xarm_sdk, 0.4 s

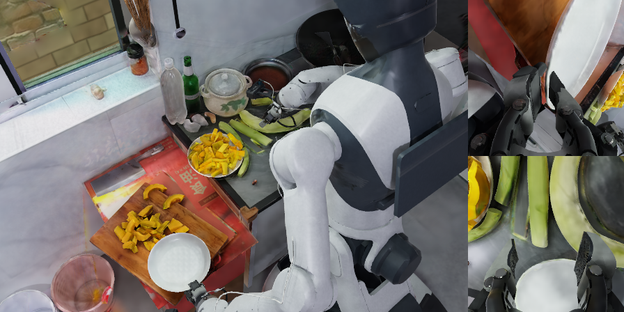R 406 -10 112, 43 15 -89, 31 -95 -2, 69. L 88 523 -23, 75 -6 -66, 66 -4 75, 3. Camera -392 706 1326, 48 -35 -80, -58 -81 0
right.set_servo_cartesian([405.8, -10.2, 112.5, -178.8, -27.1, 17.3])
right.set_gripper_position(483)
left.set_servo_cartesian([87.8, 523.2, -23.3, 131.2, 0.5, 86.0])
left.set_gripper_position(20)

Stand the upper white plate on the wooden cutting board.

right.set_servo_cartesian([395.6, -0.7, 87.7, -181.0, -27.6, 18.3])
right.set_gripper_position(321)
left.set_servo_cartesian([80.9, 547.4, -64.6, 130.9, 0.1, 93.2])
left.set_gripper_position(0)
